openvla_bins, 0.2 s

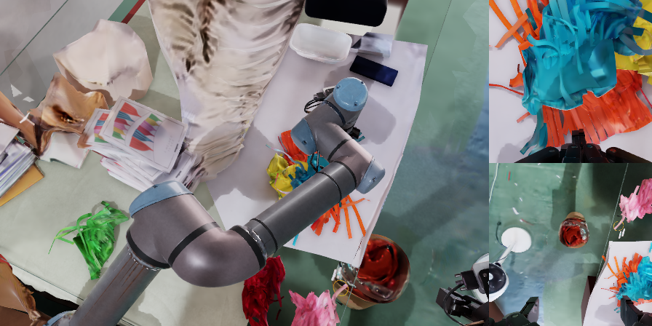R 406 243 812, 17 0 99, -95 -27 16, 88. L 254 -75 1319, 6 25 97, -95 -28 13, 0. Camera 1255, 0 -47 -88

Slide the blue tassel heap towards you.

128 128 128 128 128 128 255 133 130 136 128 128 128 115
